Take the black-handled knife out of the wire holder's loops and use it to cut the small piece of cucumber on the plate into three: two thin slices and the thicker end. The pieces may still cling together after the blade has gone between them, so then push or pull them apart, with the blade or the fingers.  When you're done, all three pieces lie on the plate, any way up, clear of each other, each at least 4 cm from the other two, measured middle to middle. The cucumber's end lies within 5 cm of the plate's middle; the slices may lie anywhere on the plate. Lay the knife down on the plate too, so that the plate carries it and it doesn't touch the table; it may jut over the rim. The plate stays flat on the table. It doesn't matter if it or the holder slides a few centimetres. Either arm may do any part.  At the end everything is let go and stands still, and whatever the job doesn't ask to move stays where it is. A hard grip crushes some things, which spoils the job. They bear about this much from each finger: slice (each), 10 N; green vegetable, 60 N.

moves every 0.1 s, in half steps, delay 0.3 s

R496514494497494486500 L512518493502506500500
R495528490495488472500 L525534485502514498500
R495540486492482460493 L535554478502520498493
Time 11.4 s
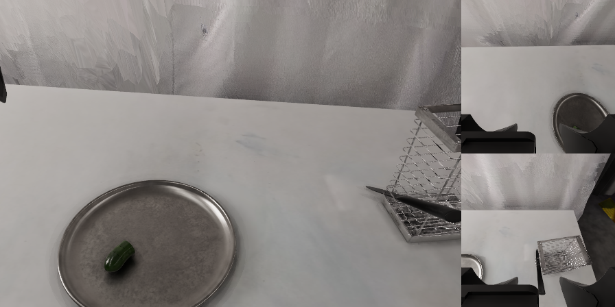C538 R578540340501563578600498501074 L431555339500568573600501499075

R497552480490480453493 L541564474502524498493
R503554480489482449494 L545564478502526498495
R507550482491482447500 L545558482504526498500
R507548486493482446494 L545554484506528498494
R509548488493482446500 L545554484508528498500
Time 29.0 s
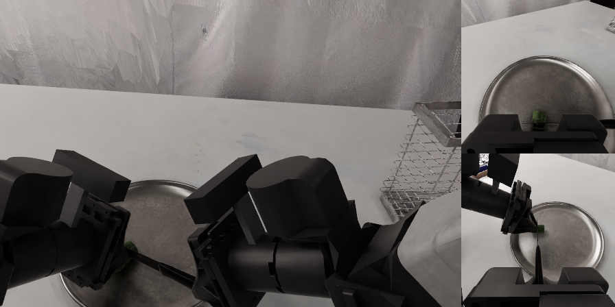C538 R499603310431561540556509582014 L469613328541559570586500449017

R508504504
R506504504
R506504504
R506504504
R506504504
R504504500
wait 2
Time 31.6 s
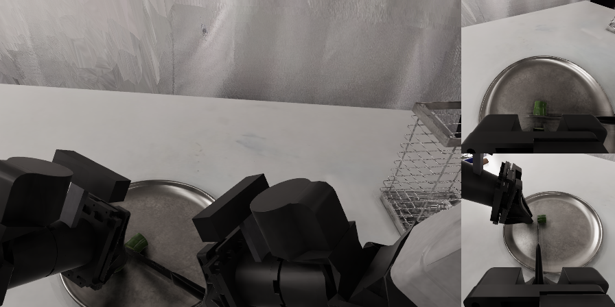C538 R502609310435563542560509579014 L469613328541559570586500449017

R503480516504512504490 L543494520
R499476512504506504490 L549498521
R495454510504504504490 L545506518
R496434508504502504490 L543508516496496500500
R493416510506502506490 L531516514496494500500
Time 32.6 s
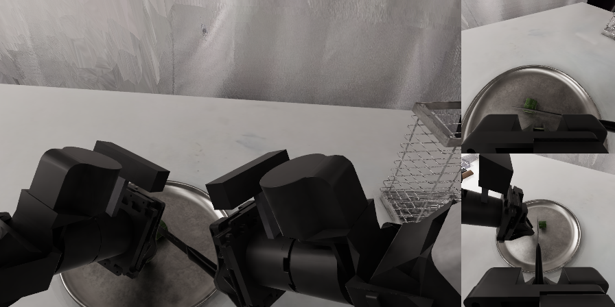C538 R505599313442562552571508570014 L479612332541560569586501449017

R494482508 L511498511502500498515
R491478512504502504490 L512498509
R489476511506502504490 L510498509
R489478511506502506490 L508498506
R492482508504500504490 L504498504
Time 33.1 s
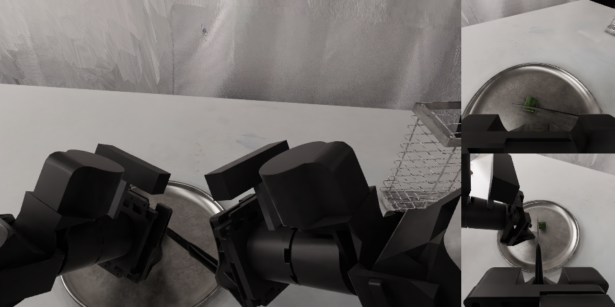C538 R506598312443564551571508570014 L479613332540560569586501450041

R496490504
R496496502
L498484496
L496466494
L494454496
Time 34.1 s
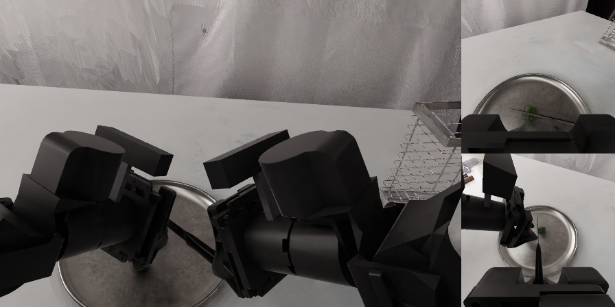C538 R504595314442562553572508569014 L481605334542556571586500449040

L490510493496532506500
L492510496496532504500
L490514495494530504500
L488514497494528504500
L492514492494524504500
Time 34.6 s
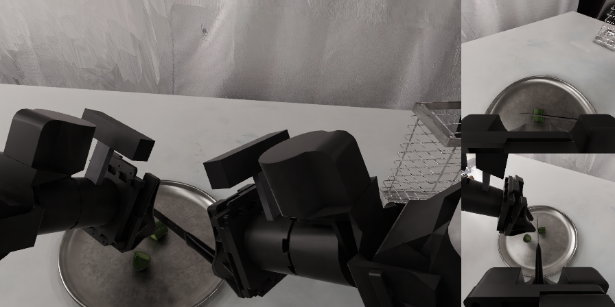C538 R504595314442562553572508569014 L477604337548557567581500442040

L497512488496518504500
L499512484496514504500
L499512486496510504500
L497512486494508504500
L495512488494506504500
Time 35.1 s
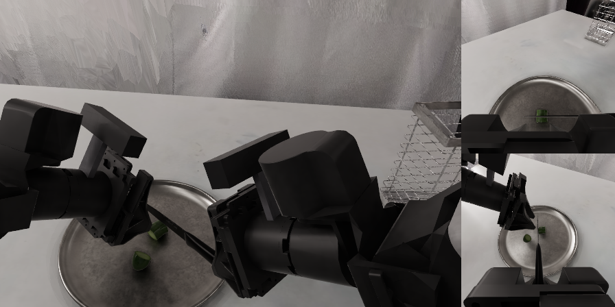C538 R504595314442562553572508569014 L475604339556557561574500432040

L495510490494504504500
L496506494
hold
hold
hold
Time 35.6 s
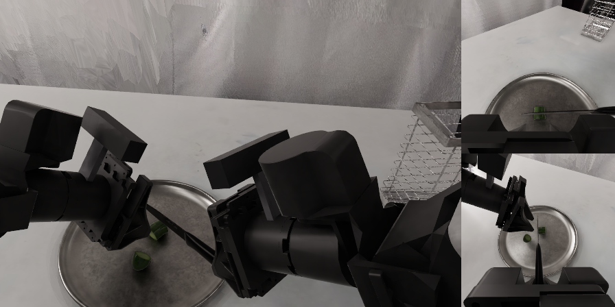C538 R504595314442562553572508569014 L475606337557559557571499430040

hold
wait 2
R500502502 L508510508
R502504504498500498490 L515520515
R502504506 L517522517
R502506506496500496490 L515516519
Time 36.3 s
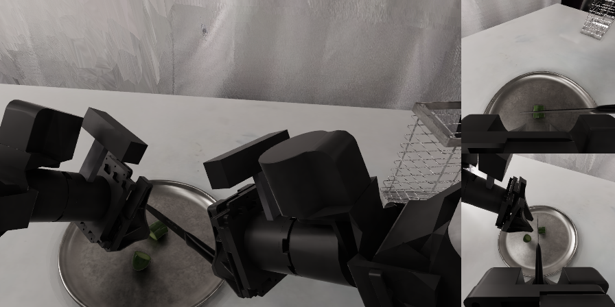C538 R504595314442562553572508569014 L475606337557560556571499429040

R502510504494500496490 L517506519508498496500
R502514500494500494490 L519502523510498497500
R504516498492500494490 L517500521510496497500
R506518496492500492490 L515500519508496496500
R508520500490500491490 L513500517508496496500
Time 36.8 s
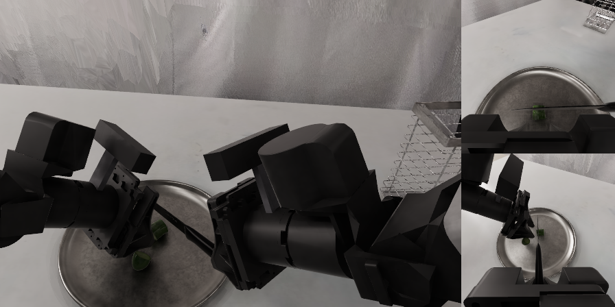C538 R504595316442562554572508568014 L476612338557562554570498429040

R508520500491500489490 L509498515506496496495
R508522502489500489490 L507494512506496496495
R508520496490498491490 L507490510506496496494
R508518494492498492490 L507490510506496496500
R509516490494498494490 L506492508504496496494
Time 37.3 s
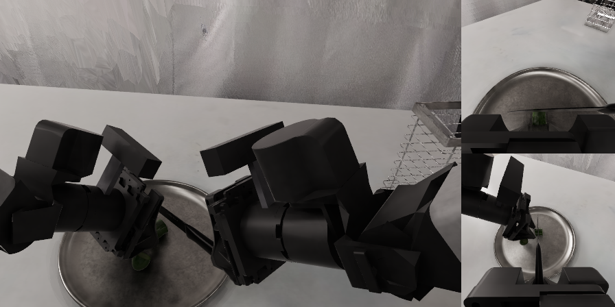C538 R504595317444564553573508568014 L478614339557561555570499429038

R507516490494498494490 L506492508
R507514490494498494490 L504494506
R507514490494498494490 L504498504
R504512492496498496490
R502508494
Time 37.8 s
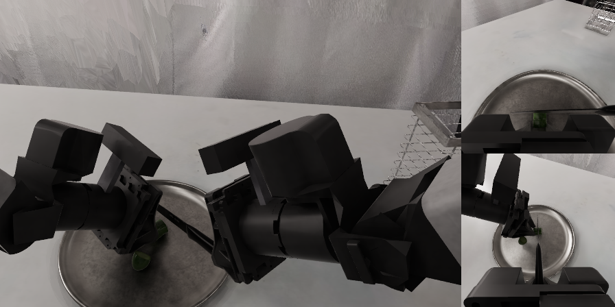C538 R504596318445566552574508567014 L478613340557560557571499430028

L498502498500500502495
L498500498500500502495
L498500498500500502495
hold
hold
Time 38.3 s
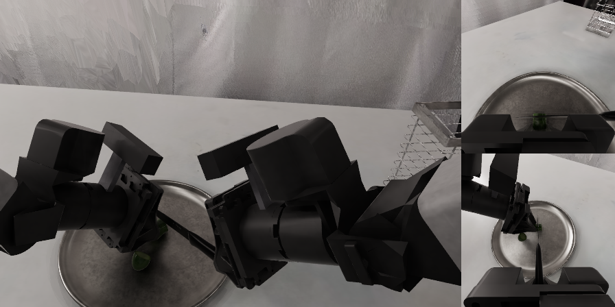C538 R505598317446568551573508568014 L479613341557559558572499430027

hold
hold
hold
hold
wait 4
L500498500500500500495
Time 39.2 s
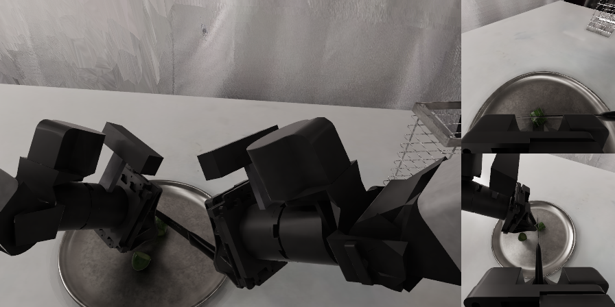C538 R505598317446568550573508568014 L479613341556559558572500430021

L500498500500500500495
hold
hold
hold
L500496502
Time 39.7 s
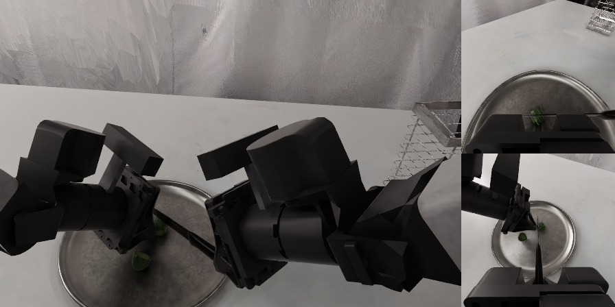C538 R505598317446568550573508568014 L479614341556560557572499430014

L502496502
hold
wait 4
L500498502500500498521
L498494500500500498521
R507498516500488500490 L496480498500496498527
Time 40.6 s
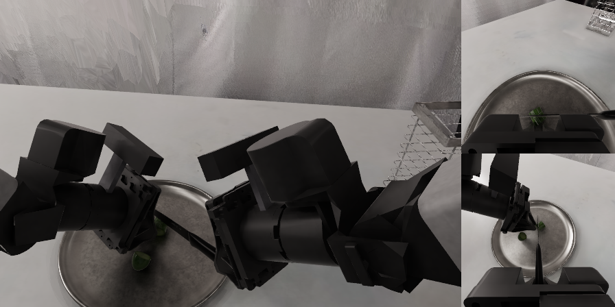C538 R505598317446568550573508568014 L479613340556560557572499430016

R516496533500476500490 L492468496500490498512
R522496545500466500490 L494470494500478500509
R519492549500458500490 L498482492498466500500
R510488545500450500490 L501504486494456500500
R508486538500448500490 L495518484492450500500
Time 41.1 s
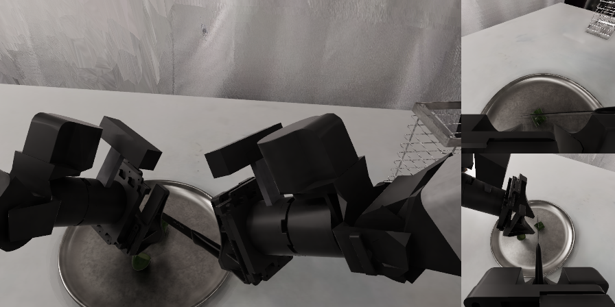C538 R508598319444568548570508571014 L478609341555558560573501432053

R510490535498446500490 L487522487492444500500
R515496529496446498490 L482518493494442500500
R517498527496448498490 L484512497496442498500
R517498521496450498490 L484512497496444498500
R512500507494460500490 L484512499496454498500
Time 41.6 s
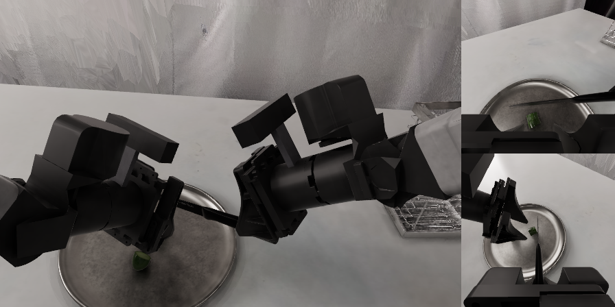C538 R512597332434567534552507585014 L482607339541558570586501449051

R506502492494472500490 L484516505498468500500
R501506482494482500490 L485522509498480500500
R497506482494490500490 L487532511496488502500
R497504488494494500490 L495536512496492500500
R499506490494496500490 L499532516498494498500
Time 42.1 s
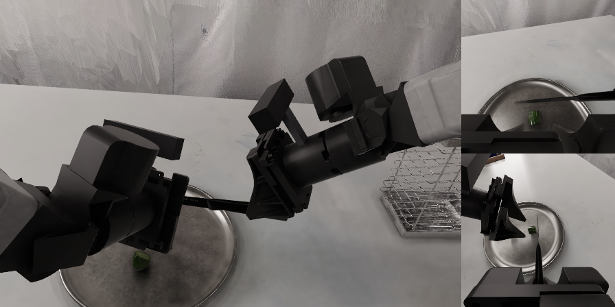C538 R515596337428567520532507594014 L481606339523557579596501471051

R501506490494496500490 L503526518500496496495
R499508490494496500490 L505522520500496496495
R499508490494498500490 L505520520502496496495
R499510488494498500490 L503518518
R501508490494498500490 L501516514
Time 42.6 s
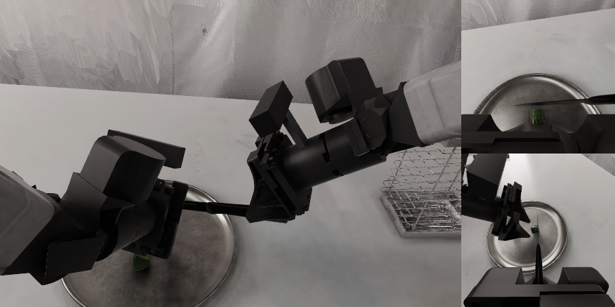C538 R515597337428567518530507595014 L481611339520560578596502473050

R501508490494498500490 L499512512
R501508490494498500490 L497510512
R501508490494498500490 L497510510
R500508492 L497512510
R500504492 L498512508
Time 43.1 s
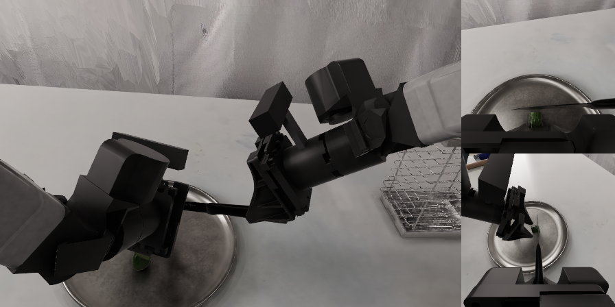C538 R515597336428567517530507595014 L482612341521559578596502473044

R500502494 L498510506
L498504504
hold
hold
hold
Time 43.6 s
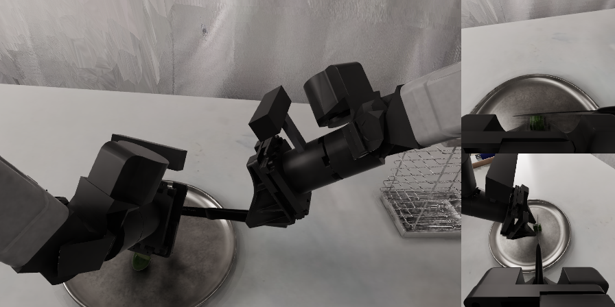C538 R515598335428567515529510595014 L481614342520559578597501474044

R500498504
R500498504
R500498504
R498498502
R498498502
R500498502 L498502498498500500495
R500498504 L494504498498500500495
R500498504 L494504498498500500495
L496504496498502500496
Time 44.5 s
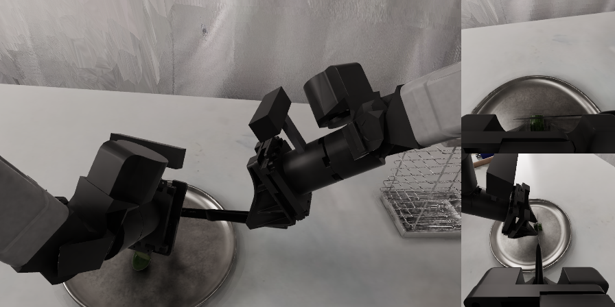C538 R515598335428567515529510595014 L481613342520558579597501475043

L500504494498502500495
L500504494
L500504494
L500504494
L500502494
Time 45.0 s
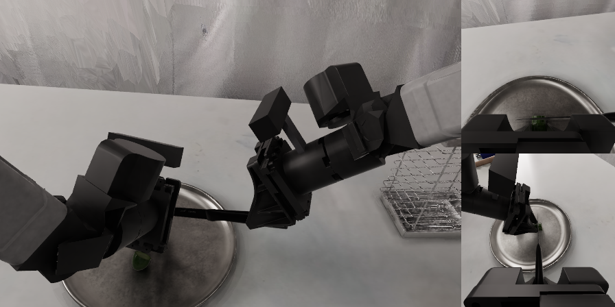C538 R515598335428567515529510595014 L481613343520558579597500476033

L500502494
L498504494
L498502496500502502495
L498502496500500502495
L498502496500500502495
hold
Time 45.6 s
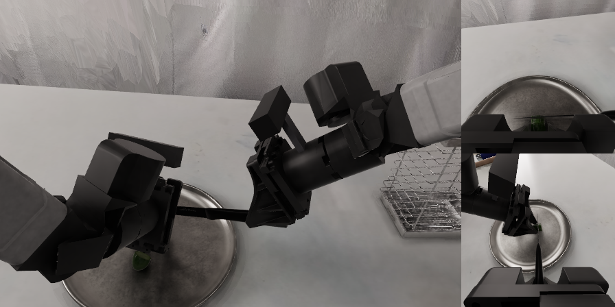C538 R515598335428567515529510595014 L481613343520558579597500475033

hold
hold
hold
hold
hold
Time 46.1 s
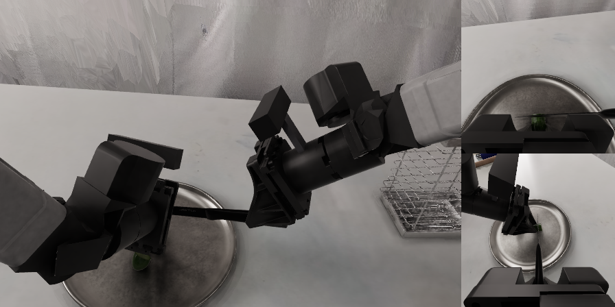C538 R515598335428567515529510595014 L481614342520559578597500475026

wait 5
L500500500500500500495
L500500500500500500495
L500500500500502500495
hold
hold
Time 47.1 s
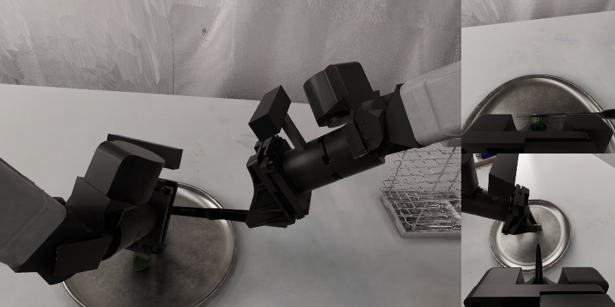C538 R515598335428567515529510595014 L480614342519559579597501476025

hold
L504498500500502500495
L502498500500502500495
hold
L502498500500500498508
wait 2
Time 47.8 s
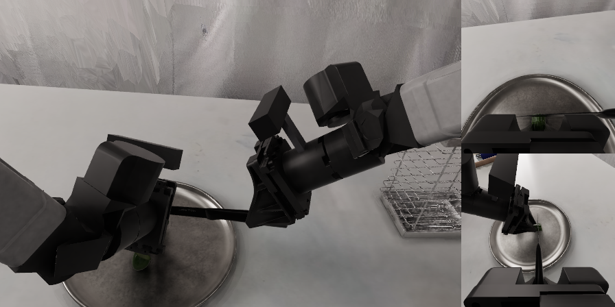C538 R515598335428567515529510595014 L480614342519559578597501475020

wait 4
R498502496
R498506494
R498510494
R502516494
R502524492
R503530490
R505534486
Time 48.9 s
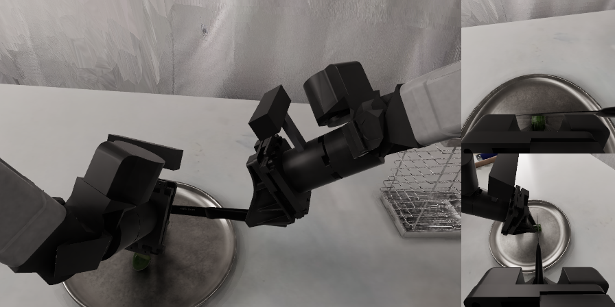C538 R515598336427567516529509595014 L480614342520559578597501475020

R505534486
R505528488
R505526490
R505526490
R505524488
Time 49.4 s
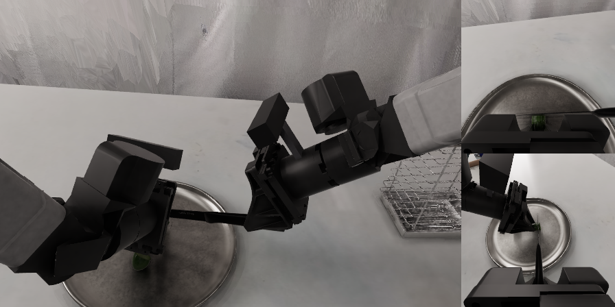C538 R515601336427567516529509595014 L480614342520559578597500475020

R505522486
R507518486
R507518486
R507518484
R507518484
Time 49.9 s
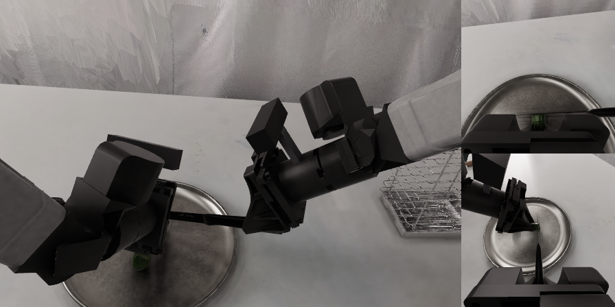C538 R514603336427566516528508596014 L480614342520559578597500475020

R507516486494502496490
R507512488494502496490
R505510490
R505508490
R504506492
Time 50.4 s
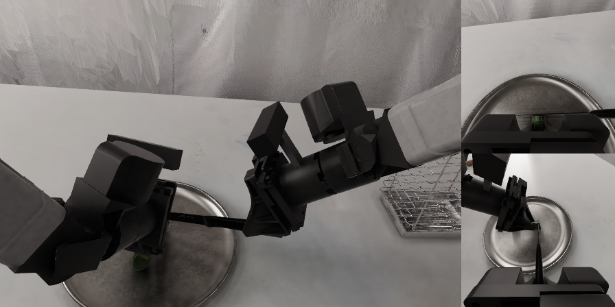C538 R515604336427566516528508596014 L480614342520559578597500475020

R504504494
R504504496
R504504496
R502502498
hold
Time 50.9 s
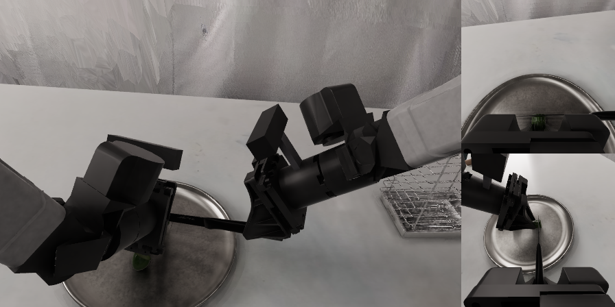C538 R515604335427567516529509595014 L480614342520559578597500475020

hold
hold
hold
hold
hold
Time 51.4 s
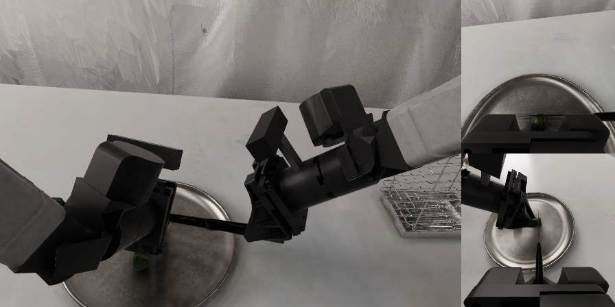C538 R515605334428568515529510595014 L480614342520559578597500475020

R498498498
R496500494
R495500490
R495500486
R496496494
R494490502506500504490
R494486506506498504490
R494486506506498504490
R494486506506498504490
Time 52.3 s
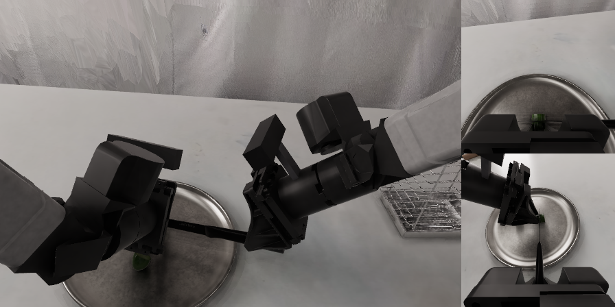C538 R515607332429569514530511595014 L480614342520559578597500475020

R494486506506498504490
R494486506506498504490
R494486506506498504490
R494486506506498504490
R494486506506498504490
R494486506506498504490
R494488506
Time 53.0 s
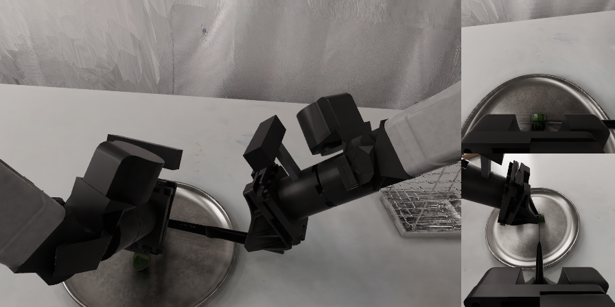C538 R516607332429569514530511595014 L480614342520559578597500475020

R496492504
R498496504
hold
hold
hold
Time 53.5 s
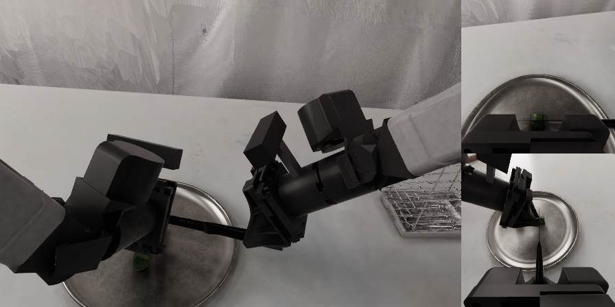C538 R515605332428568515529510595014 L480614342520559578597500475020

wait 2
R502496502498500496490
R502492504496500492490
R502488506495500488490
R501482510495500484490
R501482510495500482490
R506486504493500480490
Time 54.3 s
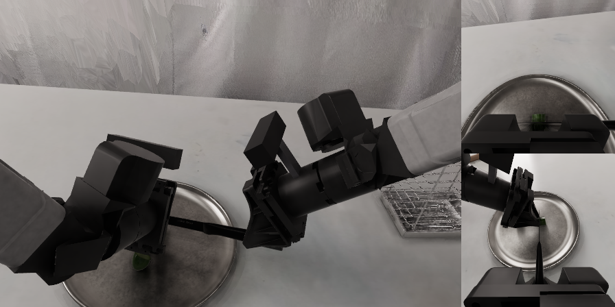C538 R515605332428568514528510595014 L480614342520559578597500475020

R510492501493500478490
R514494499491500478490
R514500499493500480490
R512504497493502484490
R512510497495502488490
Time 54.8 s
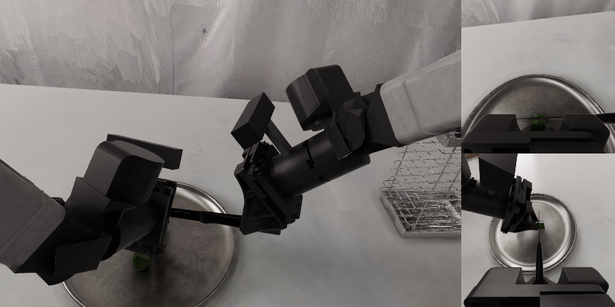C538 R513600334432573512527509596014 L480614342520559578597500475020

R510512495495502490490
R508510498496502492490
R508510500498502492490
R506508502498502494490
R502506504
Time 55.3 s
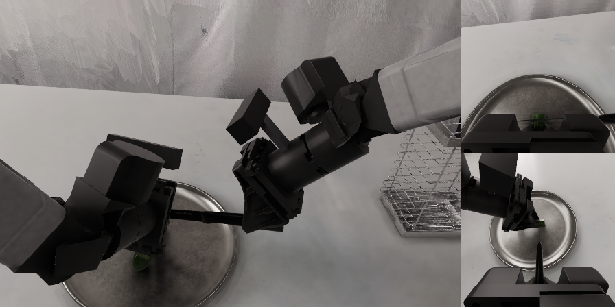C538 R514599334435575510527510596014 L480614342520559578597500475020

R500506502
R500508500
R502508496
R502506498
hold
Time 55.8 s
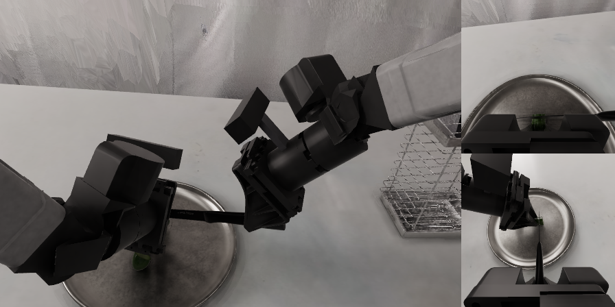C538 R515599334437577511528509596014 L480614342520559578597500475020

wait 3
R500502496
R500502496
R500506496
R500510496
R498516496
R500520496
R500522496
R500522496
R498516498
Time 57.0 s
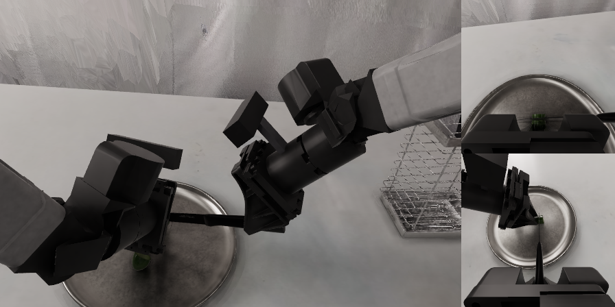C538 R515601334438578510528510595014 L480614342520559578597500475020

R498510498
R498508496
R498506496
R498506496
R498506496
